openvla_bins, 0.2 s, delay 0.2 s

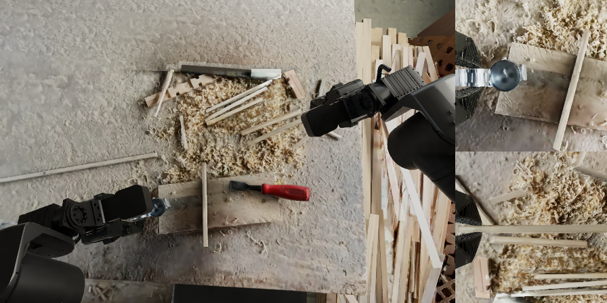R 215 -91 711, -18 2 98, -40 -91 -5, 9. L -203 143 669, 23 14 96, 30 93 -21, 23. Camera 761, -2 -21 -98

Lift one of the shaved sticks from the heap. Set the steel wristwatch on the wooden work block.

132 131 127 126 129 129 0 143 130 137 127 128 128 0
